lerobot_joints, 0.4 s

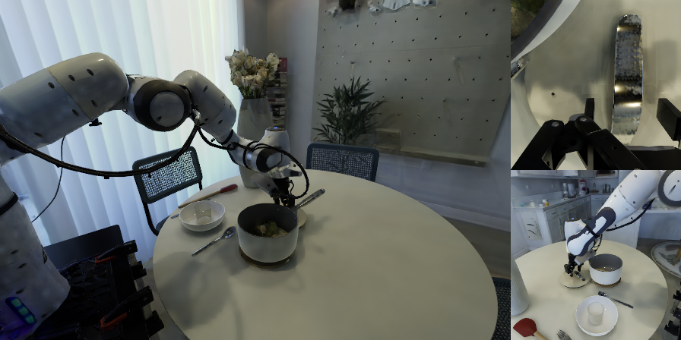R joints 3 66 3 -70 -6 142 12, 763 65 40, 10 -1 -99, 7 100 0, 59. Camera 188 -584 584, 52 76 -39, 82 -57 -2
{"j1.pos": 2.7, "j2.pos": 65.6, "j3.pos": 3.2, "j4.pos": -70.0, "j5.pos": -6.1, "j6.pos": 141.8, "j7.pos": 11.6, "grip.pos": 72}

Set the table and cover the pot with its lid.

{"j1.pos": 2.4, "j2.pos": 65.1, "j3.pos": 3.5, "j4.pos": -70.8, "j5.pos": -6.0, "j6.pos": 141.8, "j7.pos": 11.4, "grip.pos": 24}
